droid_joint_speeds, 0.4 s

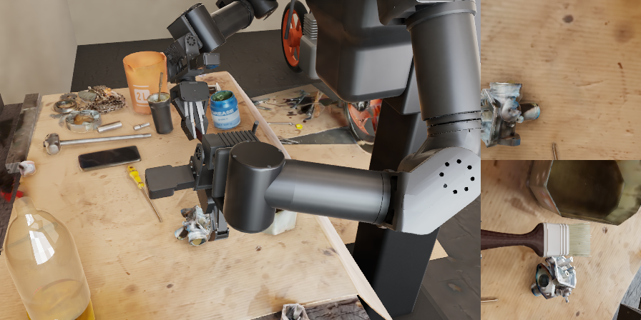R joints -12 -51 41 -119 10 15 62, 324 -90 159, -1 62 -79, 92 32 24, 18. L joints -5 37 -14 -105 123 63 69, 353 177 126, 17 -34 -92, 7 -93 36, 107. Camera 440 823 701, -20 -80 -56, -97 25 -1

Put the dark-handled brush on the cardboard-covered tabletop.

[0.37, -0.08, -0.32, 0.12, -0.39, 0.14, -0.34, 1.00, 0.00, 0.00, -0.01, 0.00, 0.00, -0.01, 0.00, 0.00]
